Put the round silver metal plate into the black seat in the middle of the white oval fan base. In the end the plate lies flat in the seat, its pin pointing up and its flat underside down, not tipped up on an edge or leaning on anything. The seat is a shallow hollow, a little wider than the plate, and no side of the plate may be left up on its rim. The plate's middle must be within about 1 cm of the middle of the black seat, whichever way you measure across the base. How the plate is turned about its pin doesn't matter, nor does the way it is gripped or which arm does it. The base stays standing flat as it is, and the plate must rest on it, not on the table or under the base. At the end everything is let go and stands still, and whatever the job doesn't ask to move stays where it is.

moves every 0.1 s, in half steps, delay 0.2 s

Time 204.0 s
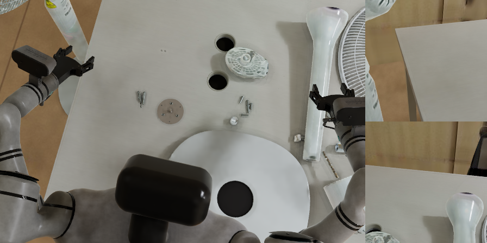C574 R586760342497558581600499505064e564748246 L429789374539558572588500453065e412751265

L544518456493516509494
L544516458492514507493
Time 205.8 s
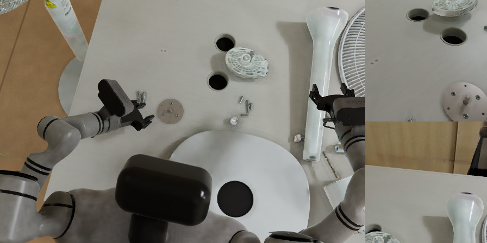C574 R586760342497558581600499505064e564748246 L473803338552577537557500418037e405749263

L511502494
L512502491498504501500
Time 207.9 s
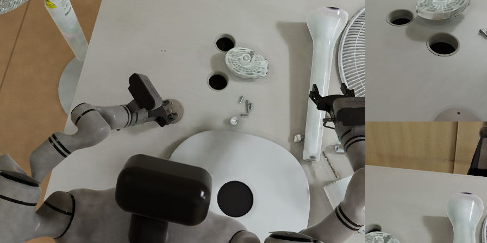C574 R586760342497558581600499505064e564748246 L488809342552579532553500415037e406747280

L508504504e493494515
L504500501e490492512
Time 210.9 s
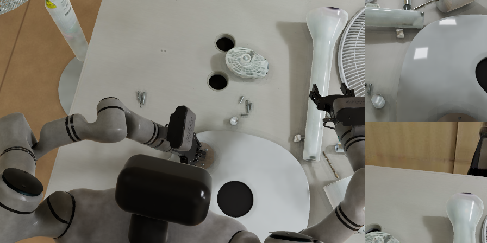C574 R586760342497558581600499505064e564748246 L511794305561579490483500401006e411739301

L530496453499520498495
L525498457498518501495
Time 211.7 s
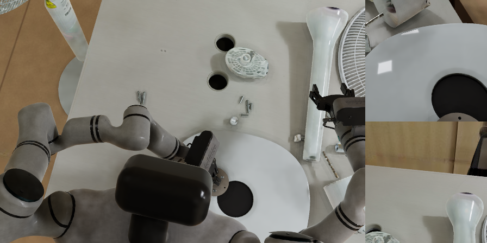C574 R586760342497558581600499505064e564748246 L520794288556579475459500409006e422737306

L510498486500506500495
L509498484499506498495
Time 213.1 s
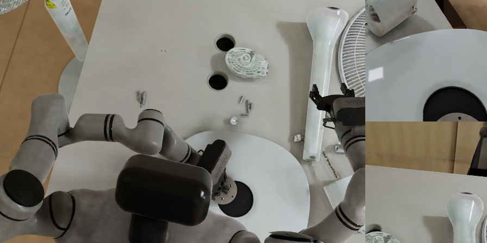C574 R586760342497558581600499505064e564748246 L526795283554579471453500412006e429734310

L522504485e521480516
L516506492
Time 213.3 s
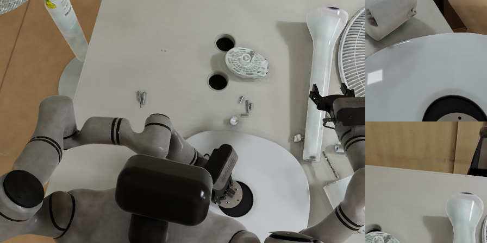C574 R586760342497558581600499505064e564748246 L530795280554579471453500412006e433734310

L511512496
L510512492
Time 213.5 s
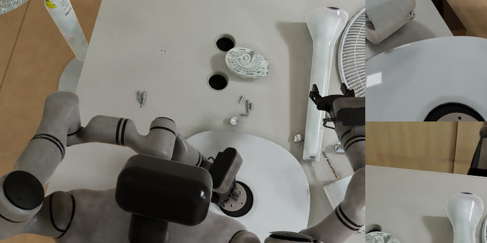C574 R586760342497558581600499505064e564748246 L532796279554579471453500412006e435733311

L509510495e509486512
L507506495e506480517
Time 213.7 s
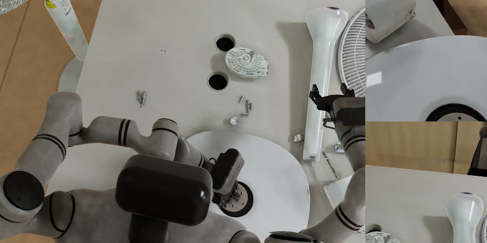C574 R586760342497558581600499505064e564748246 L533797278554579471453500412006e436733311

L503506503
L503510501
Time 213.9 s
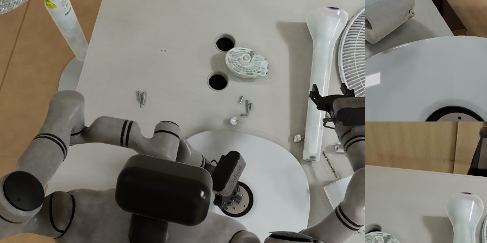C574 R586760342497558581600499505064e564748246 L533798277554579471453500412006e437732311

L500512500
L501506497e501490508
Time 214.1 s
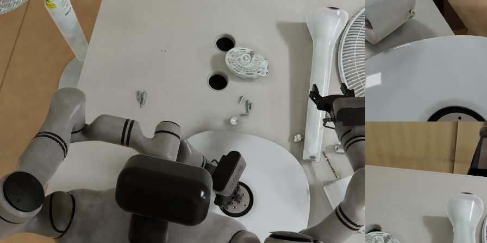C574 R586760342497558581600499505064e564748246 L534799278554579471453500412006e438731312

Le501490508
hold
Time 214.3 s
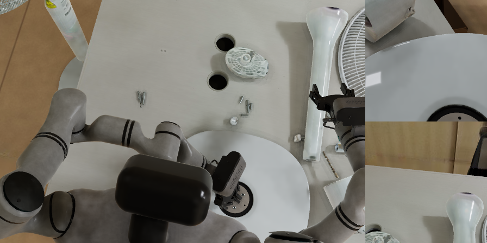C574 R586760342497558581600499505064e564748246 L534800278554579471453500412006e438731312

hold
hold
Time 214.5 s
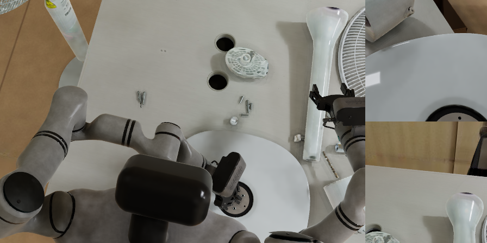C574 R586760342497558581600499505064e564748246 L534800277554579471453500412006e438730313

L501500502500500500515
L501500502499500498515
L501500502499500498511
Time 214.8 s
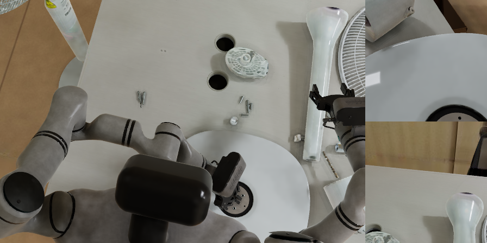C574 R586760342497558581600499505064e564748246 L534800277554579471453500412007e438730313

hold
hold
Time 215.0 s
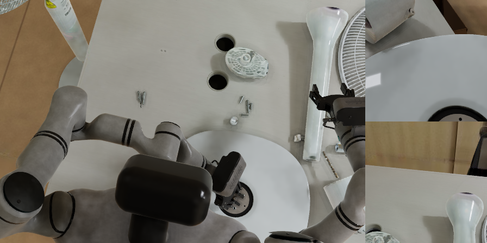C574 R586760342497558581600499505064e564748246 L534800278554579471452500412018e438730313

hold
hold
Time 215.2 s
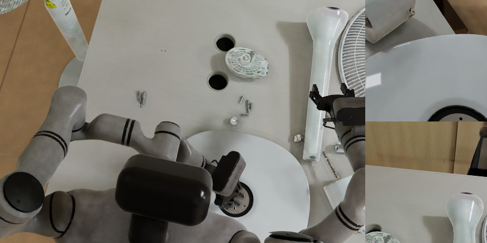C574 R586760342497558581600499505064e564748246 L534800278554579471453500412019e438730313

L487482505500500500512
L476462509500500500512
L458448524501500502528
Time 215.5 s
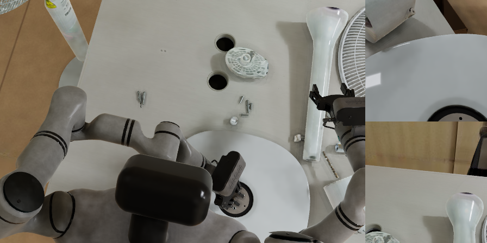C574 R586760342497558581600499505064e564748246 L533799278554579471453500412021e437730313

L440442535501500502522
L441452536503500501526
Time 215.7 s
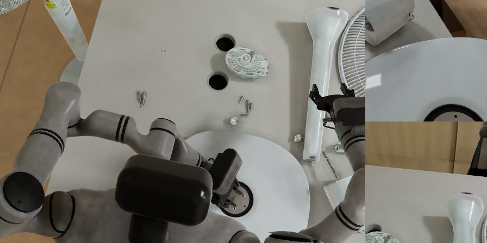C574 R586760342497558581600499505064e564748246 L531794279555578470452500412033e434728315

L447464534503498501516
L469482520501498502509
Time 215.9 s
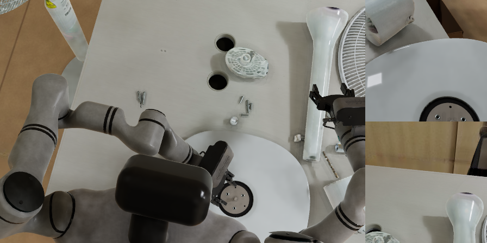C574 R586760342497558581600499505064e564748246 L525788282554578470452500412051e429724318

L488496509
L497500499
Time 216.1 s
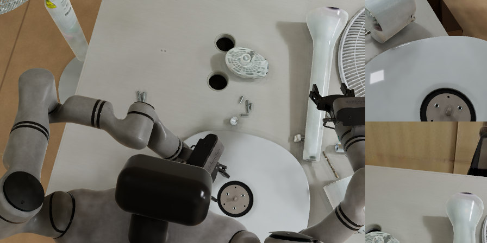C574 R586760342497558581600499505064e564748246 L520785285554579471453500412063e424722320

hold
hold
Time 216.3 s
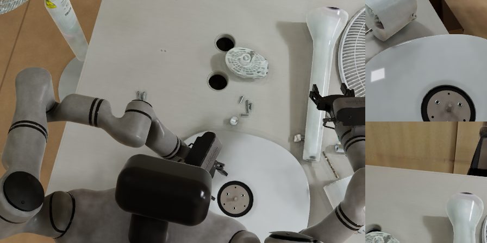C574 R586760342497558581600499505064e564748246 L519785285554579471453500412063e423721320

hold
hold
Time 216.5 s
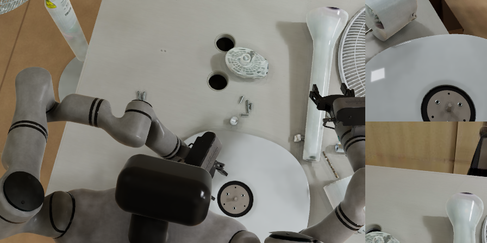C574 R586760342497558581600499505064e564748246 L519785285554579471453500412063e423721320

hold
hold
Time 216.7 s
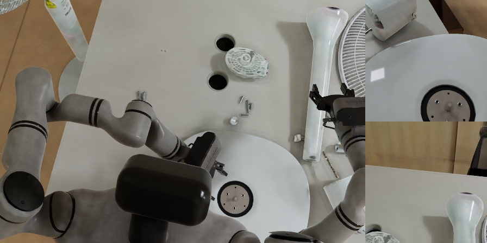C574 R586760342497558581600499505064e564748246 L519785285554579471453500412063e423721320

hold
hold
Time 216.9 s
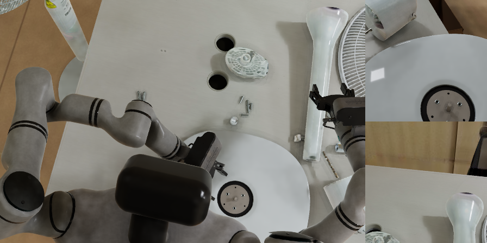C574 R586760342497558581600499505064e564748246 L519785285554579471453500412063e423721320

hold
hold
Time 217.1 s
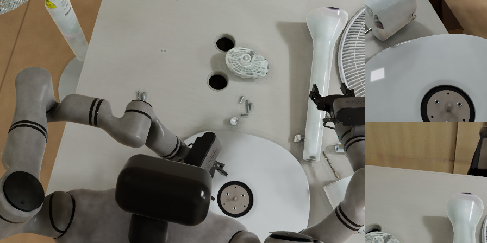C574 R586760342497558581600499505064e564748246 L519785285554579471453500412063e423721320

hold
hold
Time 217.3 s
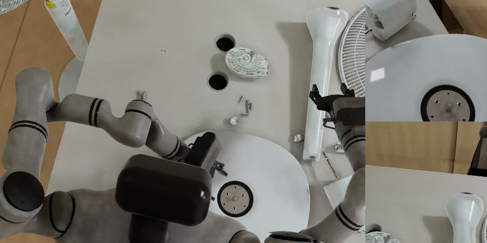C574 R586760342497558581600499505064e564748246 L519785285554579471453500412063e423721320

done
